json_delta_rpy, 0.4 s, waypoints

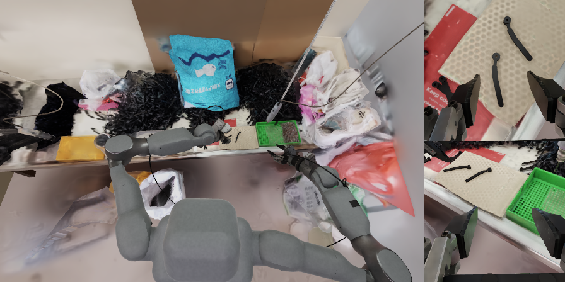R 457 -333 155, 63 50 -59, 62 -79 0, 59. L 548 -96 80, 35 -38 -85, -72 -69 1, 48. Camera 34 -12 1203, 40 0 -92, 4 -100 2

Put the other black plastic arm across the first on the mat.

{"right": {"position": {"x": 0.2, "y": -2.0, "z": -0.4}, "rotation": {"roll": 0.1, "pitch": 0.3, "yaw": -0.5}, "grip": 0.60}, "left": {"position": {"x": 9.8, "y": -2.0, "z": -8.2}, "rotation": {"roll": 0.9, "pitch": 0.5, "yaw": 0.0}, "grip": 0.45}}
